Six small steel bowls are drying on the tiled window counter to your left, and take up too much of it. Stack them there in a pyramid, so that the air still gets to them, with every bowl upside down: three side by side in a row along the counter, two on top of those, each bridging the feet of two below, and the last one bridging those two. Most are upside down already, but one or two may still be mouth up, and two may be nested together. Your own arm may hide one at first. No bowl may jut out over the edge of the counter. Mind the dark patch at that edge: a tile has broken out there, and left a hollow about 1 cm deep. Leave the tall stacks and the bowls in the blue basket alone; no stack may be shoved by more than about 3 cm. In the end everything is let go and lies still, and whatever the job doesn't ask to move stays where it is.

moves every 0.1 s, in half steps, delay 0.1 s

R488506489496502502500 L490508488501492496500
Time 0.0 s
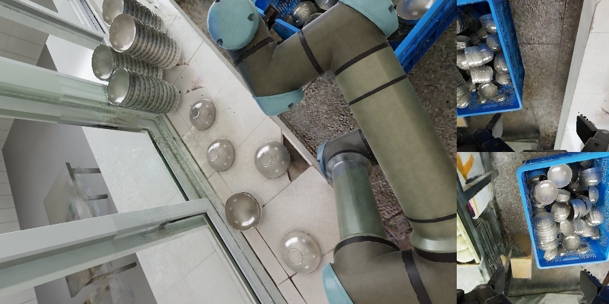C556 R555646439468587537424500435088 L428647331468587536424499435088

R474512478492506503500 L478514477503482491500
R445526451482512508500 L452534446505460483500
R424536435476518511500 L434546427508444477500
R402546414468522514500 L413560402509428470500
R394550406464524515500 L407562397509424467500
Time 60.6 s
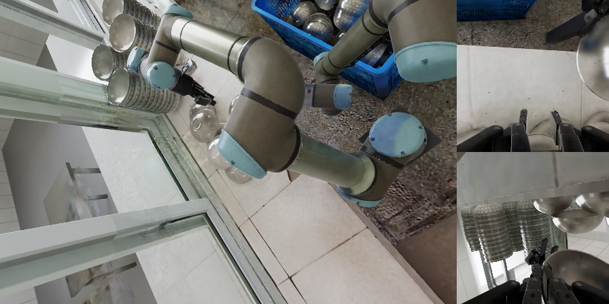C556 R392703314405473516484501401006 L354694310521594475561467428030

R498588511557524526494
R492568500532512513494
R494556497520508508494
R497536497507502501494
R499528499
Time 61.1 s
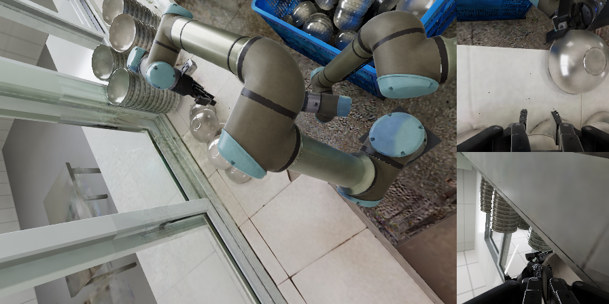C556 R391718315412456516471525408006 L354694310521594475561467428030

R500512500
R500508500
hold
hold
R500502500500500500514
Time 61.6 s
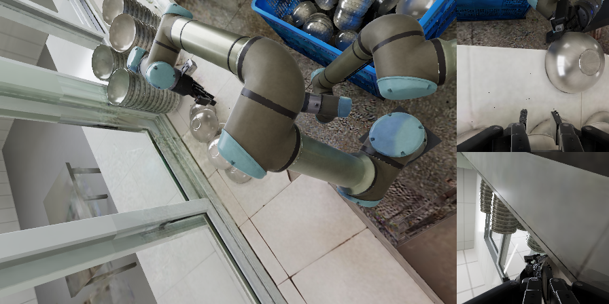C556 R391719315411457516471525408006 L354694310521594475561467428030

R500502500500500500514
R506510503500500500514
R511518502
R519528504
R520534502
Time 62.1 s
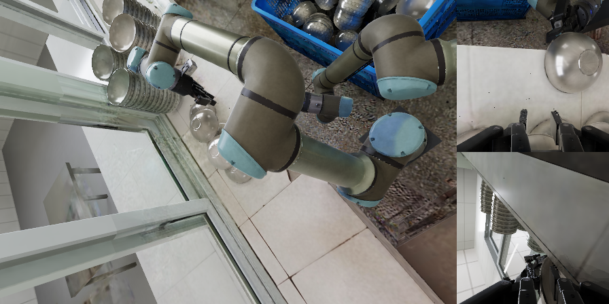C556 R393721315411456516471525408020 L354694310521594475561467428030

R520532502
R518530501
R511518500
R506510500
hold
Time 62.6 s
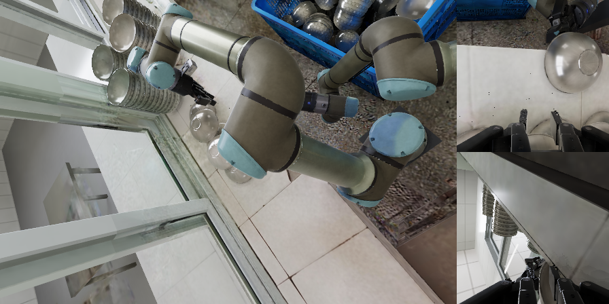C556 R396726315411456516471525408020 L354694310521594475561467428030

hold
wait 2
R517504508500500500540 L511506488503502503540
R534508516500500500540 L522512477509504505540
R562506528479492496540 L548524446519510512540
R578500534457482493540 L566530427526514519540
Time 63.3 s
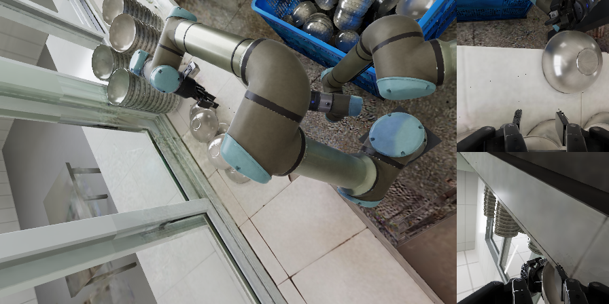C556 R401728318411458516472524407046 L358696306518596479561473425055

R559488522420466486540 L581536411530516523533
R529478508397456481529 L581536414530516523521
R507470493382450477517 L563528433525512518510
R507472493382450477505 L544520453516510512500
R507472493382452477500 L519508480509504505500
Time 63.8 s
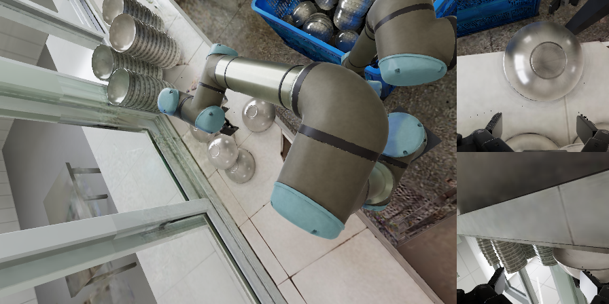C556 R409726320403480510499460408087 L373703290502600498555497416088

R507472493380454476500 L508506491
R510472493380462470500
R510472493379470466500
R510472493380480459500
R508472494380488453500
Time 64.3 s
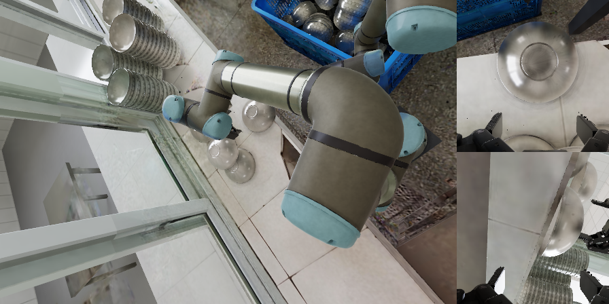C556 R412721318401502487500402480087 L374703288500600500554500416088

R510472493385494444500
R510472493386500437500
R510472493389502434500
R510472493389502434500
R511474494396502438500
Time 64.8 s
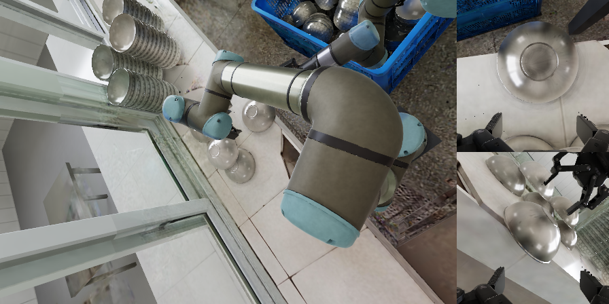C556 R414715315410531468456441568087 L374704289500600500554500416088

R511476494402502441500
R507480496428502457500
R503484497448502471500
R501490499478500488500
R500492500490500493500
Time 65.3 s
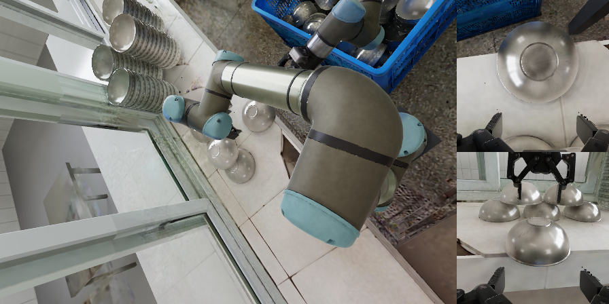C556 R416713314421536450447500585087 L374704289500600500554500416088

R499494501
R499494501
R499494501
R499494501
hold
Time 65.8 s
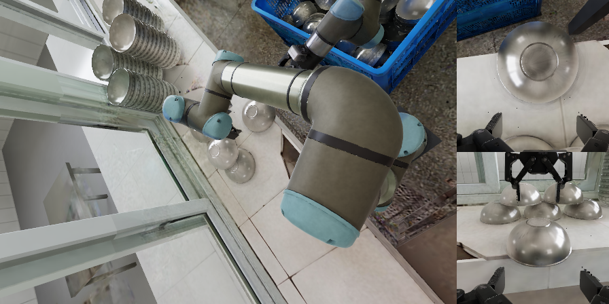C556 R416712314421536450447501584087 L374704289500600500554500416088

hold
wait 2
R490506493 L499518499
R480510487 L499538499
R454524470 L497572497
R439532460 L497590497
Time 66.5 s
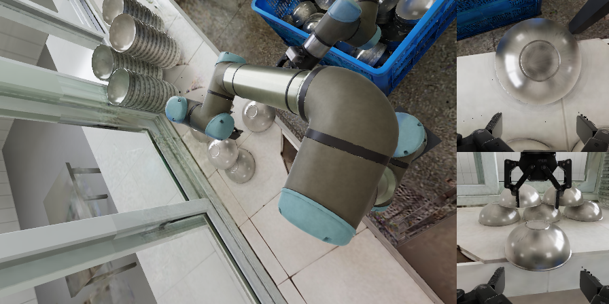C556 R412713313421536450447500585087 L374710288500600500553500415088

R429538453 L503586500
R433536457 L507564504
R451530468 L516532509
R465522476 L519514512
R487514488 L517500511
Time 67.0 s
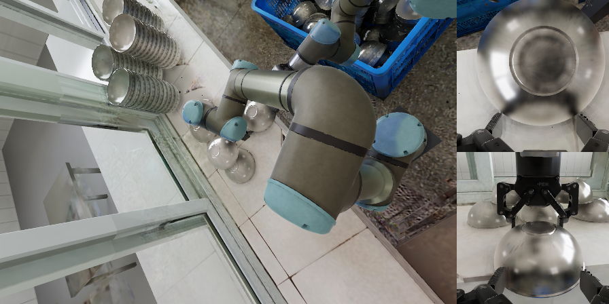C556 R399718305421536450447500585087 L375723289500600500553500416088

R494510495 L512496508
R501508499 L507498504
R500506500 L504498501
R500506500
R500506500
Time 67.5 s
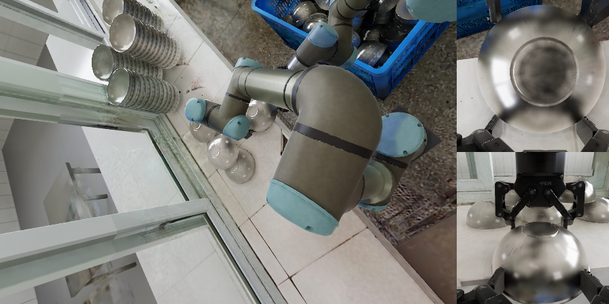C556 R398719303421536450446500584088 L377722290500600500554500416088

R500506500
R500506500
R501506501
R501506501
R500506500 L504500501
R500506500 L506500503
R500496500 L507488504
R497486500 L507478504
R490462496 L499456499
R481444494 L490444493
R460426482 L468428481
R445420473 L452424475
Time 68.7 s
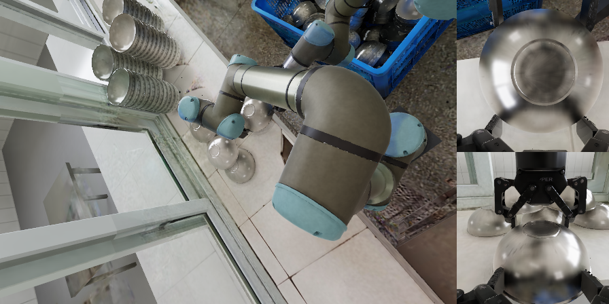C556 R396712302422536450446501584088 L375714290499600500554500416088

R431416468 L440420468
R434416468 L441422469
R434416468 L441420469
R435420470 L442422468
R441430472 L448430473
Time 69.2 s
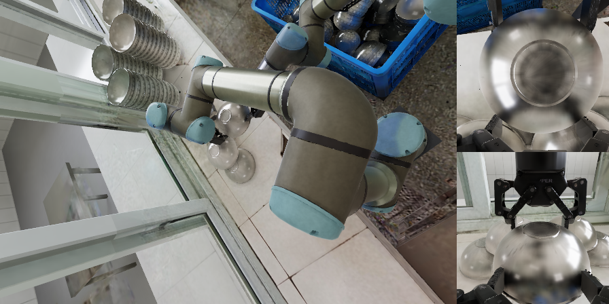C556 R382693295421536450446501584088 L361696283499600500554501416088

R447444475 L455440475
R461462483 L471458484
R471476487 L481470488
R487494496 L496488496
R493502499 L501496499
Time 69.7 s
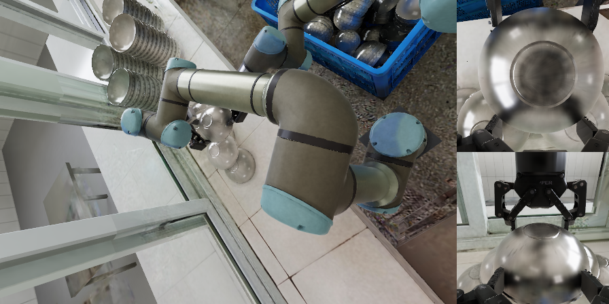C556 R373681291421536450446500584088 L352684278499600500554501416088

R499508501 L507502501
R499508501 L507502501
R499508501 L507502501
R499508501 L507502501
R499508501 L507502501
R499508501 L507502501
R499508501 L507502501
R499508501 L507502501
R499508501 L507502501
R499508501 L507502501
R487508496 L496502496
R478510491 L484504491
R454512479 L458506477
R438514469 L444508469
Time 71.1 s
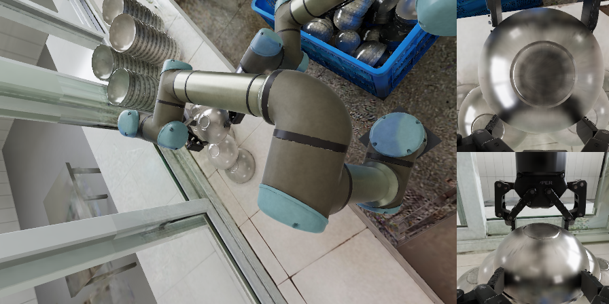C556 R370681289421536450446500584088 L350685277499600500554501416088

R417516460 L422510457
R409518456 L415510453
R425534463 L431526463
R447550475 L451542473
R477554489 L481546488
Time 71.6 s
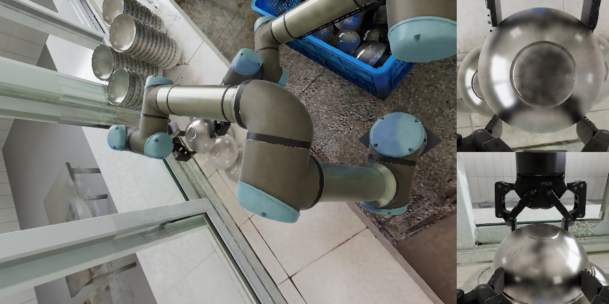C556 R353685281421536450446500584088 L332689268500600500554501416088

R489546495 L493538493
R499526501 L501520499
R499520501 L501510499
R500512503 L498502496
R503512503 L496502493
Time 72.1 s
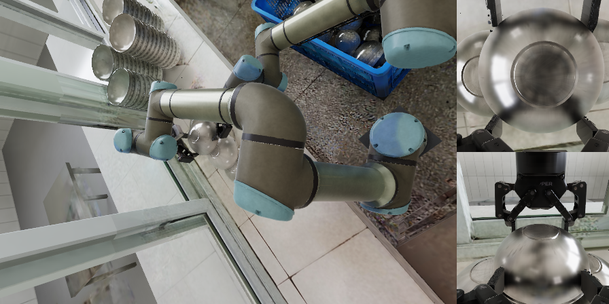C556 R352689280421536450446500584088 L331694268500600500553501416088

R507512507 L491502492
R513506509 L487500491
R512500508 L490500493
R506500503 L496500496
hold
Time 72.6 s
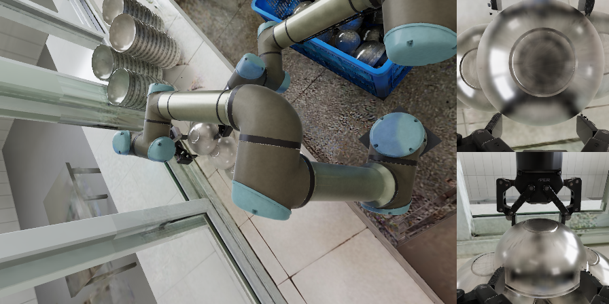C556 R353691281421536450447501585087 L329694266500600500553500416088

hold
hold
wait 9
R517492511 L500478500
R535484522 L500456500
R568466544 L500412500
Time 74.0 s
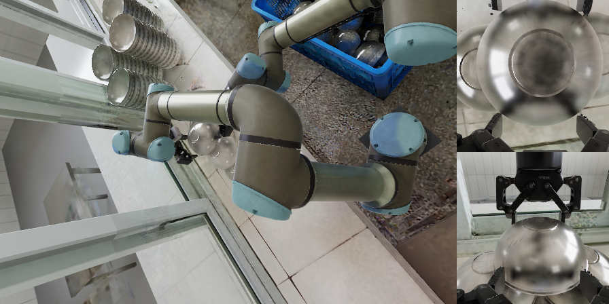C556 R356691283422537450447501585087 L329691266500600500554500416088

R588448558 L500388500
R584452554 L499394501
R564460540 L500420500
R529480519 L500464500
R513488509 L499486499
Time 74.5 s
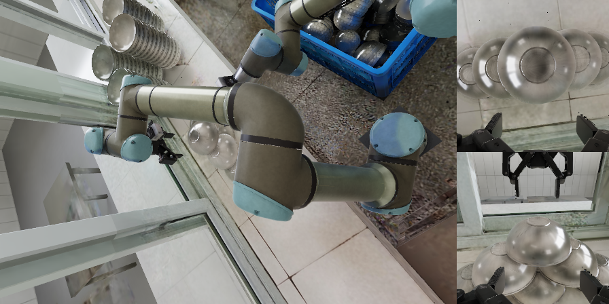C556 R371684293421537450447501585087 L329671266500600500554500416088

R500492500 L497504500
R500494500 L497504500
R500494500 L500504500
R500496500 L500504500
R501496499 L500504500
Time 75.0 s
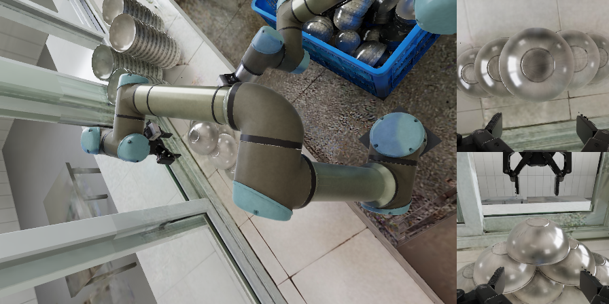C556 R371683293421536450447501585087 L329671266500600500554500416088

hold
hold
hold
hold
hold
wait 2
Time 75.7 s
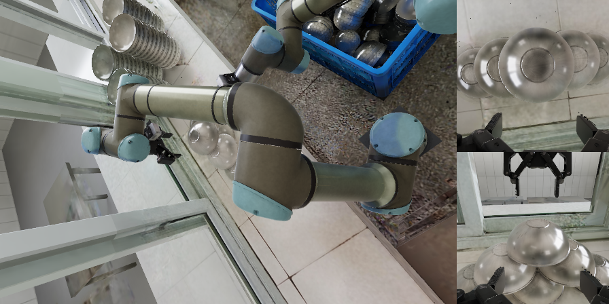C556 R371683293421536450447500585087 L329671266500600500554500416088

hold
hold
hold
hold
hold
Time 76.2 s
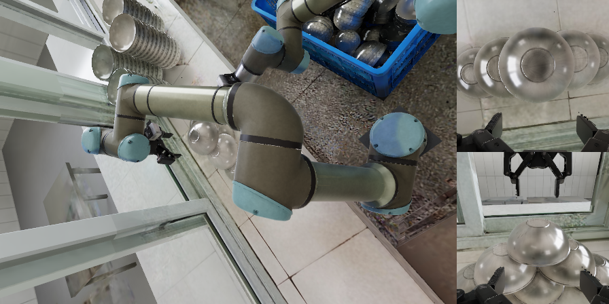C556 R371683292421536450447500585087 L329671266500600500554500416088

hold
hold
hold
hold
hold
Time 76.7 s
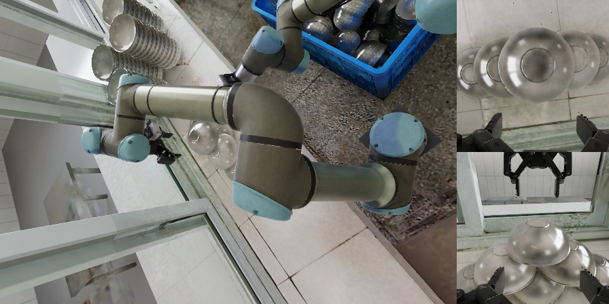C556 R371683292421536450447500585087 L329671266500600500554500416088

done
